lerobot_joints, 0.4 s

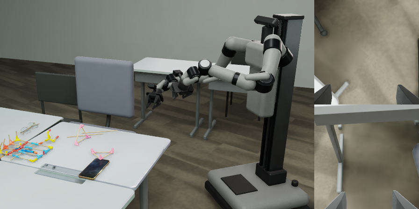R joints -9 34 1 -91 11 19 -54, 626 -240 74, 57 65 -50, 75 -66 0, 37. L joints -44 35 -35 -107 4 44 -73, 552 23 216, 3 -58 -81, -100 -3 -1, 52. Torso joints 452. Base. Camera 1230 1696 832, -30 -89 -34, -95 32 0
{"right_j1.pos": -8.5, "right_j2.pos": 34.3, "right_j3.pos": 0.6, "right_j4.pos": -91.4, "right_j5.pos": 11.3, "right_j6.pos": 19.1, "right_j7.pos": -54.3, "right_grip.pos": 41, "left_j1.pos": -43.9, "left_j2.pos": 35.2, "left_j3.pos": -34.8, "left_j4.pos": -107.1, "left_j5.pos": 4.0, "left_j6.pos": 43.8, "left_j7.pos": -72.6, "left_grip.pos": 58, "t1.pos": 451.8, "forward.pos": 0.0, "left.pos": 0.0, "turn_left.pos": 0.0}

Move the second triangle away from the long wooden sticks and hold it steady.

{"right_j1.pos": -8.6, "right_j2.pos": 34.3, "right_j3.pos": 0.6, "right_j4.pos": -91.4, "right_j5.pos": 11.3, "right_j6.pos": 19.1, "right_j7.pos": -54.3, "right_grip.pos": 41, "left_j1.pos": -45.8, "left_j2.pos": 33.2, "left_j3.pos": -35.5, "left_j4.pos": -104.1, "left_j5.pos": 3.1, "left_j6.pos": 41.6, "left_j7.pos": -75.8, "left_grip.pos": 57, "t1.pos": 451.8, "forward.pos": 0.0, "left.pos": 0.0, "turn_left.pos": 0.0}
